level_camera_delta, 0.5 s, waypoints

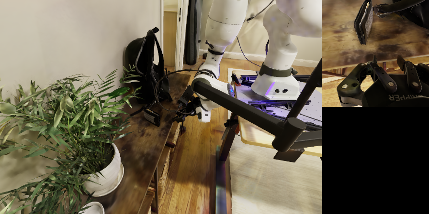R 84 605 681, -59 72 35, 46 -5 89, 54. Camera 656, 0 62 79, 100 0 0

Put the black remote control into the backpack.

R590673552480485454499
